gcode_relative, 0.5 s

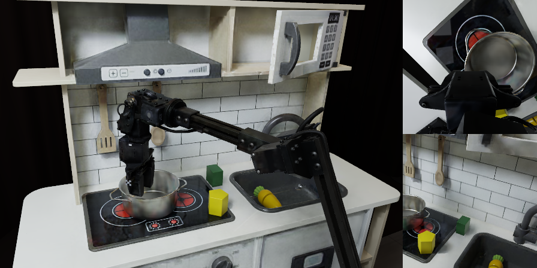R 350 192 83, 0 1 -100, 75 -66 -1, 33. Camera -183 337 398, 84 -41 -36, -43 -90 3

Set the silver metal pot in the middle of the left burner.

G91 G1 X1.2 Y4.8 Z0.4 A-0.2 B0.3 C0.7 S32.3
